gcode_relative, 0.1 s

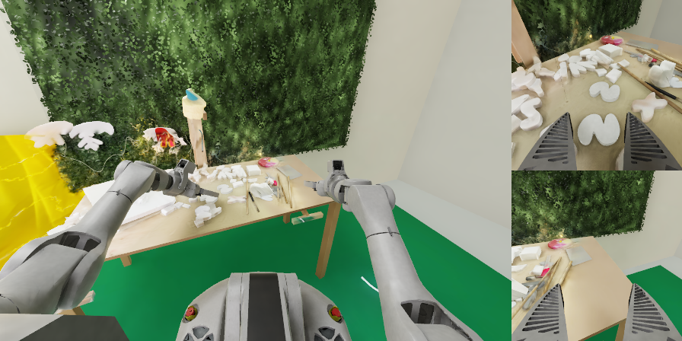R 509 -248 97, 90 -2 -44, -2 -100 1, 118. L 524 241 42, 69 -36 -62, -47 -88 0, 94. Base. Camera -248 25 545, 89 0 -46, 0 -100 0

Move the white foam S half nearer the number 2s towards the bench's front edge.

T2 G91 G1 X0.2 Y-0.2 Z-3.3 A0.0 B0.0 C0.0 S95.8
